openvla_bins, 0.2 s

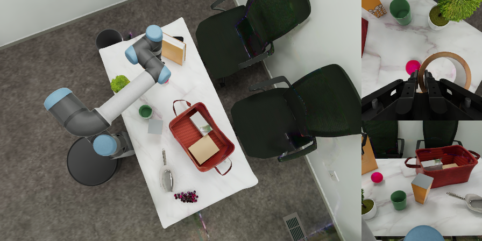R -150 -316 1301, -12 26 96, -81 -59 6, 12. Camera 1508, 0 -11 -99

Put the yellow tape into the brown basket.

176 179 126 128 130 135 1
